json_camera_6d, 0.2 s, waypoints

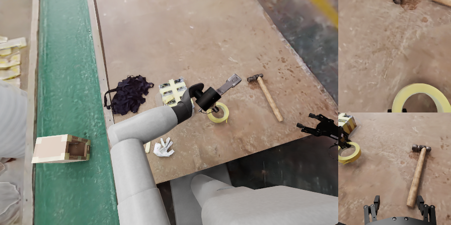R 586 36 597, -44 -44 78, 83 -53 17, 71. L 234 -37 768, 36 5 93, 63 72 -28, 20. Camera 778, -5 -34 -94
{"right": {"position": [0.586, 0.036, 0.597], "rotation": [-0.341, -0.725, -0.599, 0.832, -0.529, 0.166], "gripper": 0.071}, "left": {"position": [0.234, -0.037, 0.768], "rotation": [0.687, -0.688, -0.234, 0.630, 0.724, -0.282], "gripper": 0.020}}

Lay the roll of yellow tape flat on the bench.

{"right": {"position": [0.586, 0.036, 0.597], "rotation": [-0.341, -0.725, -0.599, 0.832, -0.529, 0.166], "gripper": 0.071}, "left": {"position": [0.235, -0.032, 0.775], "rotation": [0.686, -0.690, -0.230, 0.629, 0.722, -0.290], "gripper": 0.000}}
